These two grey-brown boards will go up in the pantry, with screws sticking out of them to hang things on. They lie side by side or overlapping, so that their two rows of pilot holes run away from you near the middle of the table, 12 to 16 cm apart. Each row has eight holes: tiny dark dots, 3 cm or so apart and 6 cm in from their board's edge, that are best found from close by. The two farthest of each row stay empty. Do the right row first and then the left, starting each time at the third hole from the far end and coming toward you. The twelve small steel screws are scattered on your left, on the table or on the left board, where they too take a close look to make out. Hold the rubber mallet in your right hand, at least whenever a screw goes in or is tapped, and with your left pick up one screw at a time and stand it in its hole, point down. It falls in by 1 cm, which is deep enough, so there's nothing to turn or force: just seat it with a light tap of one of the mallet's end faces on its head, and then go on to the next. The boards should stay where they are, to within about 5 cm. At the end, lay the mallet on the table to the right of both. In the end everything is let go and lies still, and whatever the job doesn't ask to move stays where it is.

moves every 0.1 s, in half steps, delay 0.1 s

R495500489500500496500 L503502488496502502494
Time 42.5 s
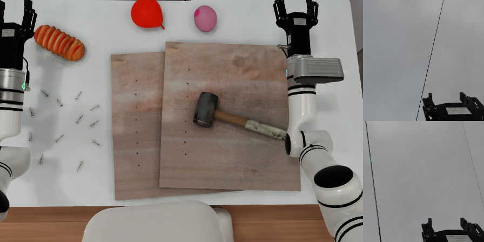C578 R567667362496490599598517505063e566633250 L415663350504480598596475491064e426636240

R490502479501500494500 L507504475492506501494
R485506452501504476494 L516522441465522508490e553554363
R487502434502506460494 L521534412444534516493
R483510418501506454493 L508540384431540525490e428508348
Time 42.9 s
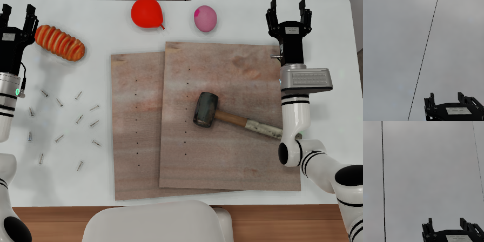C578 R562668355496490599600502505060e574631250 L420663345517492598595474482054e430642227

R473516411499506450500 L504544368424542530493e373476370
R470522406483496448495 L499548359424540534490e357452402
R468524406467490446500 L501550357426538536493e365436441
R481520410460484445495 L500546371436530537490
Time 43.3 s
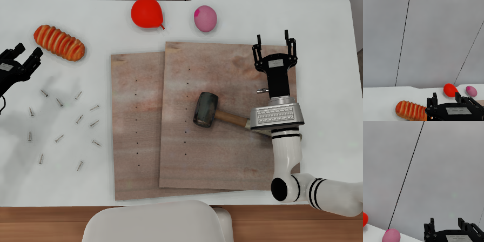C578 R553672336491500600593463508053e585627246 L425670322542541581591473467043e412638207

R479524411456476445500 L506540384440526536493
R475526413458470445495 L510538388439522540490
R473526415459466447500 L507534392439518544493
R467532412459460451495 L509534394436518550490
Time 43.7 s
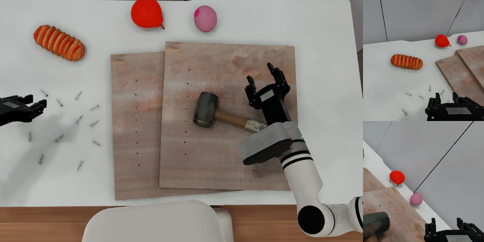C578 R547679317480536591566436539048e599611250 L428679297537581545591478465031e395627211

R465530414460456456500 L511534397434518555493
R466530422459462471495 L511526411438518556490
R467528430455472485500 L514520423442516552493
R479520454467482492495 L517514450464510532490
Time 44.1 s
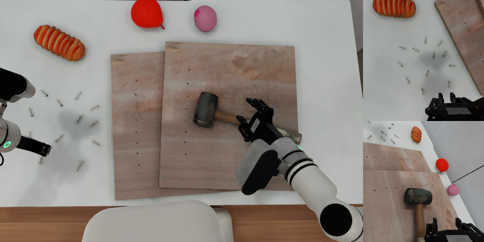C578 R540687298471568567533441574042e600596259 L429687273504600496593495464019e394620235

R485510474480490496500 L519508472484508514493
R495504489492496497500 L503506486493502505500e503490512
R496500498 L502502496e493488507
L498498504
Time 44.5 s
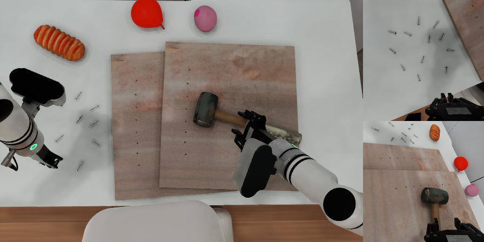C578 R537690292469577556526450583039e597588264 L432689267493598483592500460011e401620246

hold
hold
R499514506 L510512501494500503500
R497530510 L522524500485498506500
R491546511500502502500 L540564502479500508500
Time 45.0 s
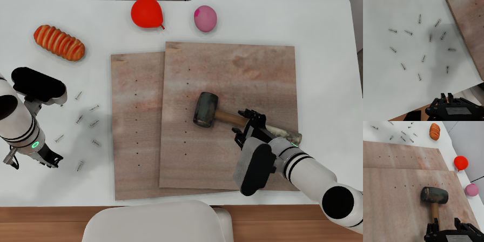C578 R538691294469577557526450582039e596589264 L432691267491598480592500461011e404619248

R487554513 L550598503475500509500e595516552
R482554516498502502500 L546606501475500509500e602516545
R480552516 L534596504481500508500
R482542516 L520554500489500505500
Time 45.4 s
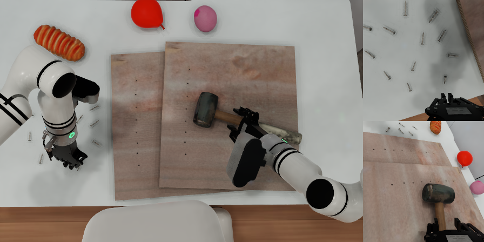C578 R536701298470577557528450582039e593596265 L439710267485592463593500462011e419622257

R485534512 L512516499
R489518507500500500461 L504500502
R492506499500500500461
R496500500500500500474
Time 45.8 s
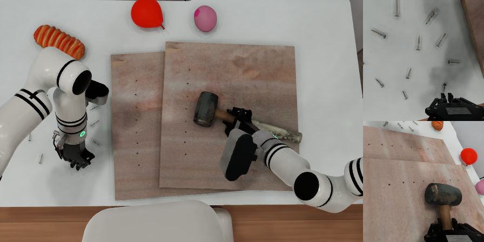C578 R534707300470577557528450582025e590600266 L440714268484590461593500462011e426622259

R496500500500500502476
R496500500500500502476
R498500500500500500476
hold
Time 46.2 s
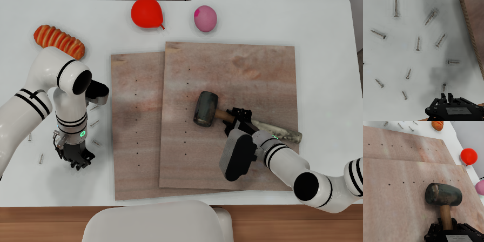C578 R534707300470577557527450582024e590600266 L440714268484590461593500462011e426622259

hold
hold
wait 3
R498494500
R498488500
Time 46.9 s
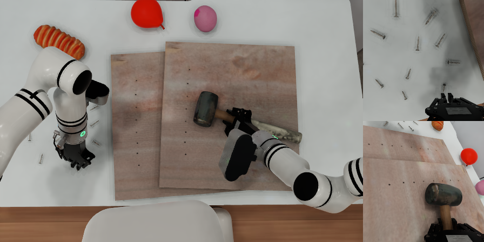C578 R534707300470577557528450582024e590600266 L441714268484590461593500462011e426622259

R498482502500502502490
R501480506
R501466506499512510490
R500454504494522517490
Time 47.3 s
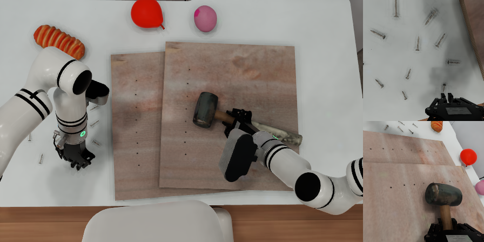C578 R533704299470577556531452583024e590598266 L441714268484590461593500462011e426622259

R502446500490534523490
R505444494485542527490
R501448490485542531490
R501454486485542531490
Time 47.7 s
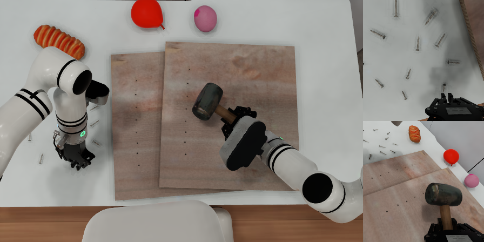C578 R532694297469577556558469575024e595594264 L441714268484590461593500462011e426622259

R500464480482536536490
R496468477479530542490
R501478474475524546490
R499482474475522548490
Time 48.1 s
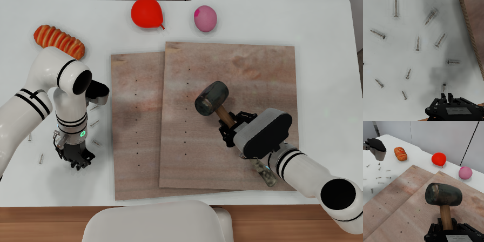C578 R529686293460575553580501560024e604592255 L441714268484590461593500462011e426622259

R503492470471520545490
R502500466467518545490
R502508466463518544490
R502516462459516542490
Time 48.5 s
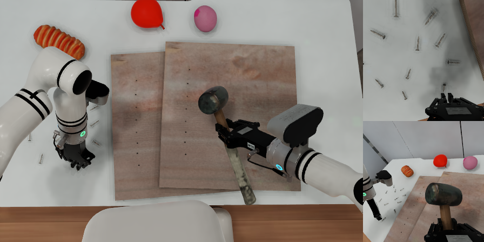C578 R526683289441567545580541543024e614593238 L441714268484590461593500462011e426622259

R498524458455516542490
R490524459455514544490
R487522466462506540490 L500510498
R484518476468500537490 L500518498
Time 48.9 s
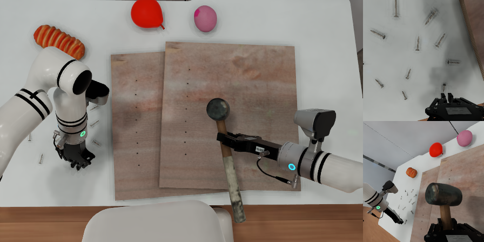C578 R527687283426559533567572519024e614605222 L441714267484590460593500462011e427623259

R485516486481492530490 L500520498
R485512494491486525490 L500520500502502500500
R486502499496488518490 L500512502
R486498501499494512490 L498504500
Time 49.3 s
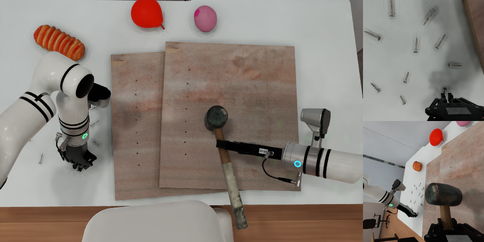C578 R526691280415549521552585512024e609615223 L441718267484591461592500462011e428623258

R490494503501498506490
R494494503
R494492503 L496502502
R496492504 L496502502
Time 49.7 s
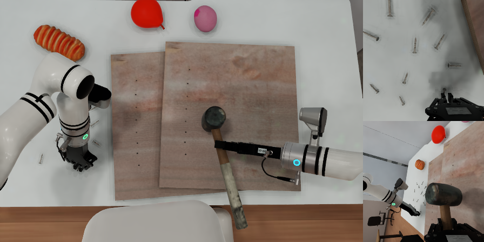C578 R525692280414546519549586513024e607618224 L441718267484591461592500461011e428624258

R496492504
R496492502
R496494502
hold
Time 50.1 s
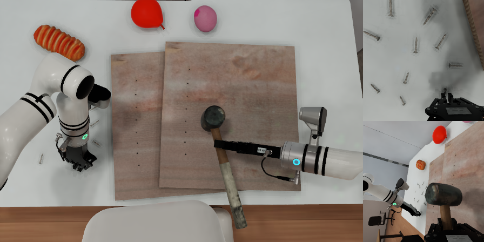C578 R525691280413546519548586513024e607618224 L441718267484591461592500461011e428624258

hold
hold
L500502500
L500506500
L500506500
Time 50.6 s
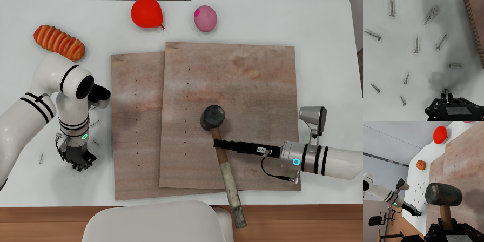C578 R525691280413545520548587513024e607618225 L440718267483591461592500462011e428624258

L504506500
L504504500
L504504498
L502506498
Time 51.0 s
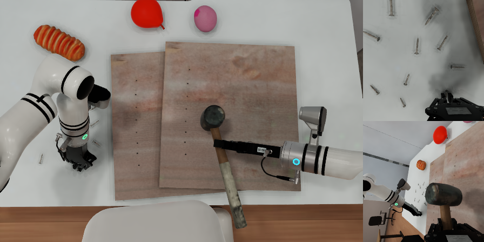C578 R525691280413545520548587513024e607618225 L440719267483591461592500462011e429624258

L500500500
hold
L500498500
hold
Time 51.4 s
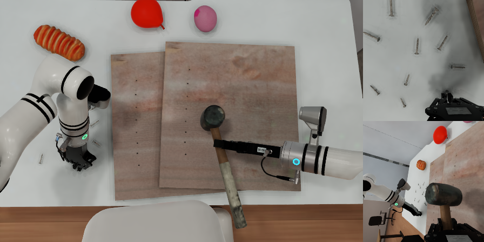C578 R525691280413545520548587513024e607618225 L440719267483591461592500461009e429624258

hold
L504498498
L506496499
L506500499
L506504499
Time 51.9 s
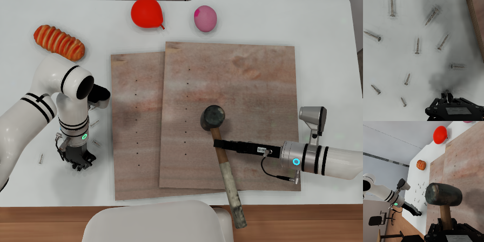C578 R525691280413545520548587513024e607618225 L440719267483591461592501461010e429624258

L506506501
L504506500
L504506500500500498491
L504506500500500498491
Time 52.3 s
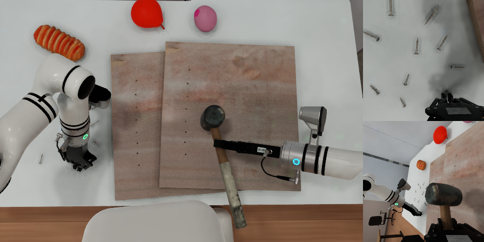C578 R525691280413545520548587513024e607618225 L440719267483590461592501461006e429624258

L506504501
L506504499
L506504499
L506504499
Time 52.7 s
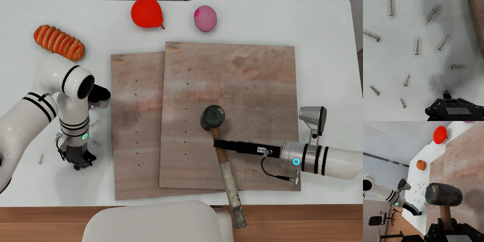C578 R525691280413545520548587513024e607618225 L440720267483590461592500461002e429624258

L506504499
L506504499
L506504499
L506504499
L506494499
L506486499
L502480500
L502480502502500496500
L513470507510506481500
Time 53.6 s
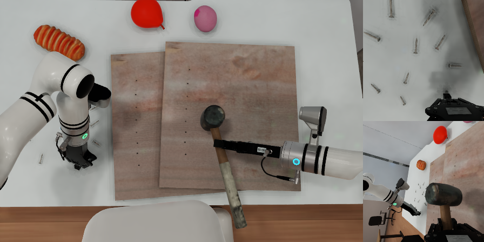C578 R525691280413545520548587513024e607618225 L441717267484591461592500461002e426623258

L519458510515510469500
L530454523520512462500
L547454535525514456500
L571460550531516455500
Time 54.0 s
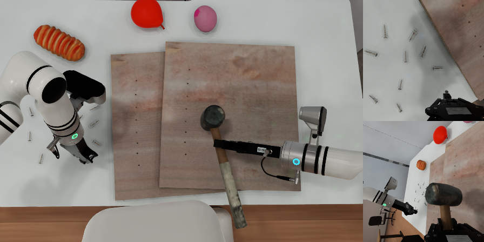C578 R525691280413545520548587513024e607618225 L448709272504597474586484452002e414624252

L581468555533516455500
L598476561535516457500
L602482565536516460500
L614488566538516460500
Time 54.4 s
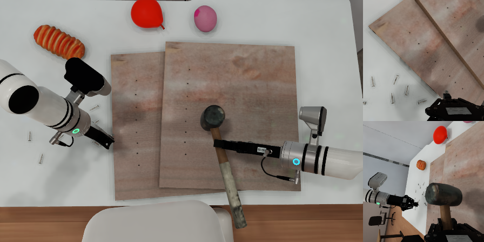C578 R525691280413545520548587513024e607618225 L466702284532595496571473435002e408626245

L614492566540514462500
L610500564542512462500
L604506561542512464500
L593514552542508466500
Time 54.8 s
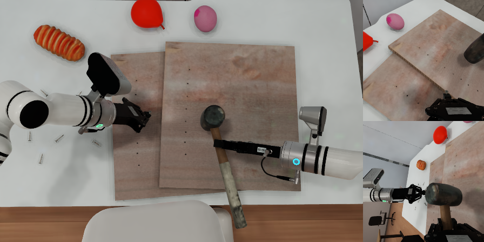C578 R525691280413545520548587513024e607618225 L488701299556580518555480419002e413633239

L590516546544508466500
L565520531537504472500
L550518525533500473500
L531514513518498482500
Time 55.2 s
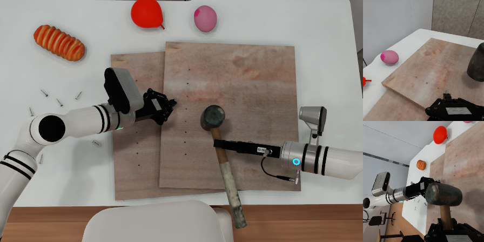C578 R525691280413545520548587513024e607618225 L503705308573558536545498411002e422639232

L520510500503494488499
L510500501e497498506
L504500500e489494509
L495500506
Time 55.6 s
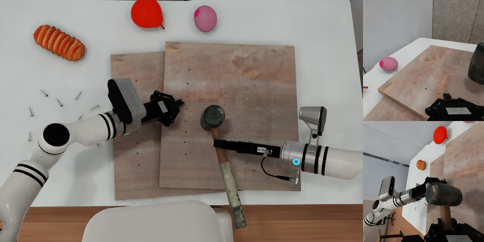C578 R525691280413545520548587513024e607618225 L506706309576551540547500412002e426641230

L498500504
hold
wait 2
L509500509
L516502518
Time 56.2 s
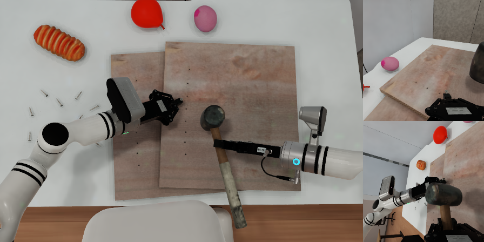C578 R525691280413545520548587514024e607618225 L506707309576551540547500412002e426640231

L524500523
L524500521e512488535
L517502512e503490526
L501504508
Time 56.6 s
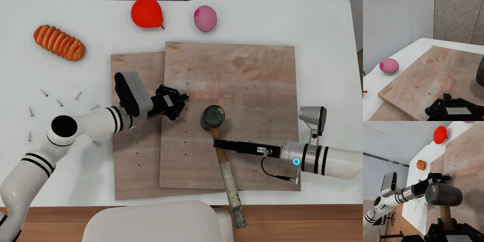C578 R525691280413545520548587514024e607618225 L510707313576551540547500412002e428639236

L496506504
L500506502
L502504498
hold
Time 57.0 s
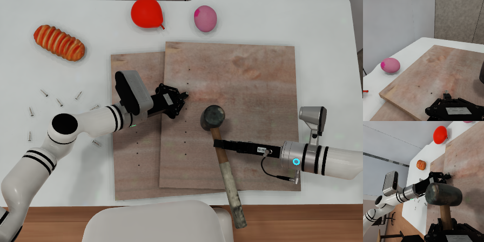C578 R525691280413545520548587514024e607618225 L510708314575551541547500412002e429639237

hold
hold
L502502498
L502504500
L500504500
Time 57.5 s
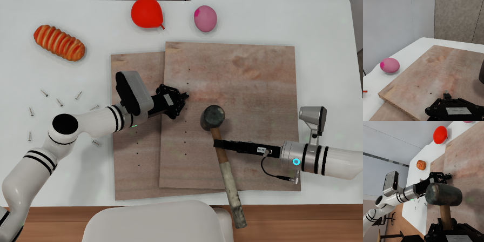C578 R525691280413545520548587514024e607618225 L510709314576551541547500412002e429639238

L500504500
L500504500e495494512
L502506500e495494512
L498504502
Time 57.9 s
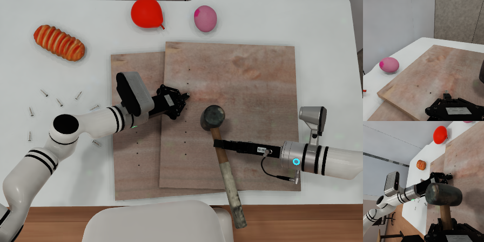C578 R525691280413545520548587514024e607618225 L510709314576551541547500412002e429638238

hold
hold
hold
L498500498500502502517
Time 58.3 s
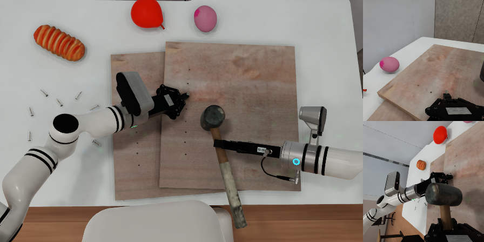C578 R525691280413545520548587514024e607618225 L510710314576551541547500412002e429638239

L498500498500502502517
L492498499500500500513
L486498497
L473484489
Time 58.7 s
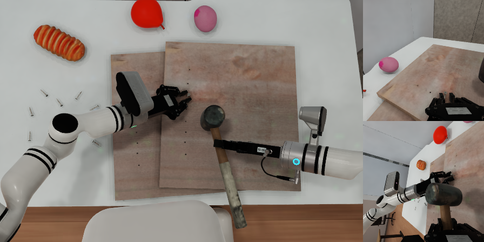C578 R525691280413545520548587514024e607618225 L510709313576551540547500412017e427638239

L464474482
L457480489499500508500e432478501
L460490496495500512500e438466520
R491500511 L443486506492500523500
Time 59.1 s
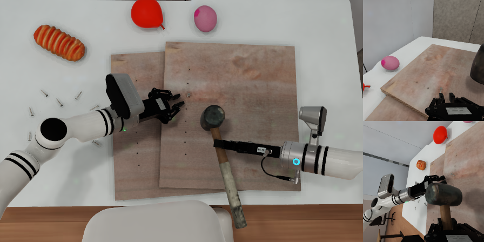C578 R525691280413545520548587514024e607618225 L504705310575554538547498412017e417635238

R491500511 L445488504491500525500
R484500518 L435480509497504532500
R491502513 L447486506493502525500
R475502531 L414482513492506535500
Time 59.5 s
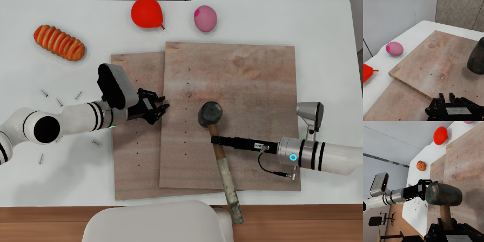C578 R523691282413545520548587513024e606618227 L494704308565569533548496412017e406619250

R460504550 L381490501481502546500
R454500557 L357496503480506554493
R457504550 L359502501478504552493e507438533
R466508539502500500490 L370518494474500552495e527466531
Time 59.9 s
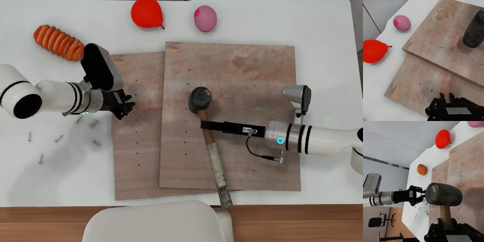C578 R517691292413546520548587513024e602620234 L470704307539590520547499412014e405601261

R468510533 L384526492474500552500
R477512524 L417534489475502550500
R482512518 L443540490475502548500
R489510509502500502490 L481534492483502530500
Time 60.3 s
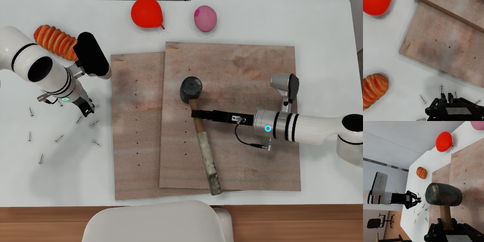C578 R512694298413546520549586514024e597623240 L446710306503600502547501412011e415599268

R493506505 L505526492490502515500
R494502499 L505514494495500506500
L503504494
hold
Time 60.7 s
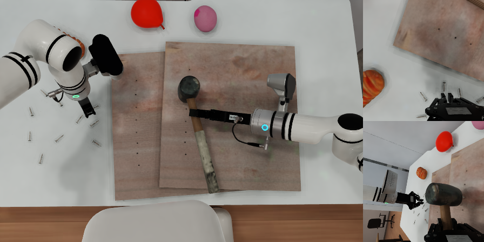C578 R511695298413545521548587514024e595624241 L445715305493600496547500412011e428603271

hold
hold
R500506500500500498490
R502512500
R502514498500500496490
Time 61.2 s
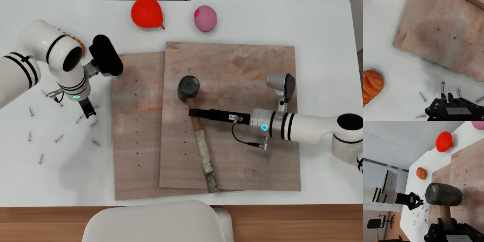C578 R511695299413545521548586514024e595624241 L445715305493600496547500412011e428603271

R502514496501500494490
R502514496
R508518497501500494490
R500500500500500500490
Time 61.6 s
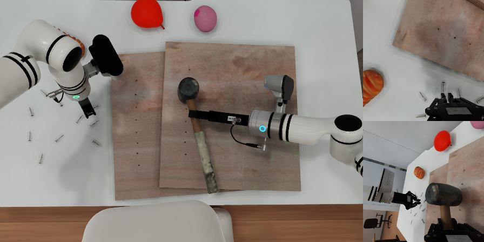C578 R511697298414547521550585515024e594625241 L445714305493600496547500412011e428603271

hold
hold
hold
R502490500500500504490
R504478500499500506490
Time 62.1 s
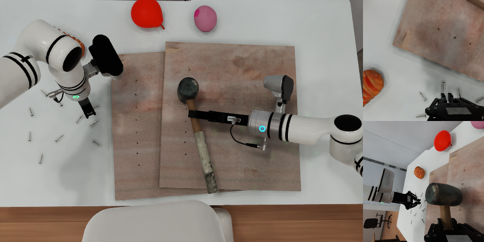C578 R511697298414546521550585515024e595625241 L445714305492600496547500412011e428603271

R502482500
R502494500
hold
hold
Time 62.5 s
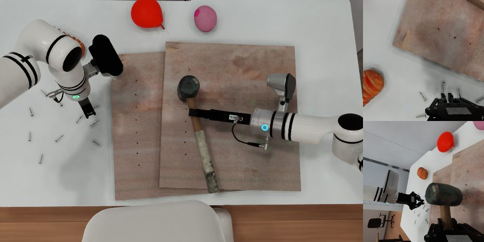C578 R511694298413544521548587515024e595624240 L445714305492600496547500412011e428603271

hold
R504496498498498500490 L508510505
R505490494 L515520508
R514484479500494500490 L522524502
R522482464500492500490 L518524498
R538490446500494500490 L510520497
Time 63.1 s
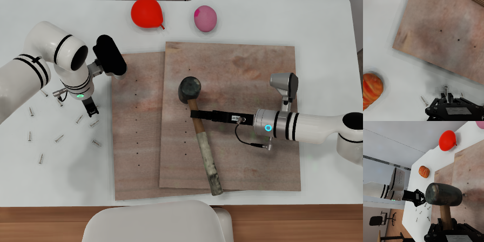C578 R512692296412544518547587516024e598622239 L446718307492600496547500412011e433606270

R545494432500494500490 L508518497
R557502418498494498490 L508512497
R562504412498494498490 L507508495
R552506425498494500490 L507508495500498500490
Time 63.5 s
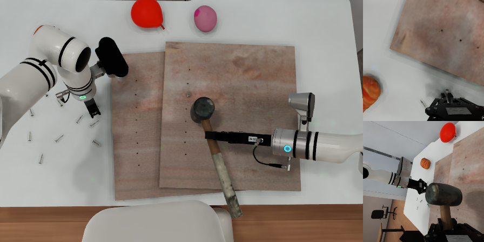C578 R521690282411544514546587519024e604619231 L447720307492600496547500412010e435608269

R540504442 L506508497500498498491
R521500472 L504506498
R507500487 L504504498
L504504498
